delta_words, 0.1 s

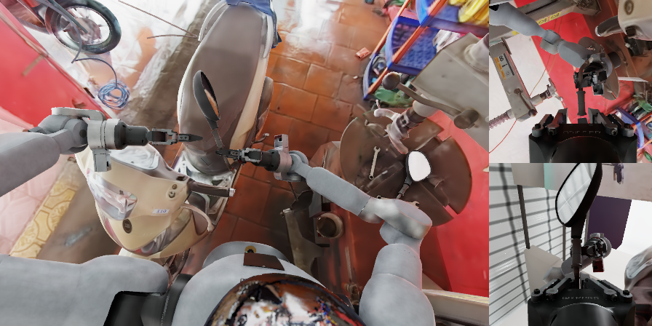R -67 596 265, -82 -56 -9, -56 79 24, 9. L -123 561 287, 96 25 8, -26 87 42, 34. Camera 962, 0 93 36, 100 0 0

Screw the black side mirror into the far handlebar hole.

R right 3 up 5 near 3 ccw 1 close 9 L right 1 down 2 tipaway 0 close 1
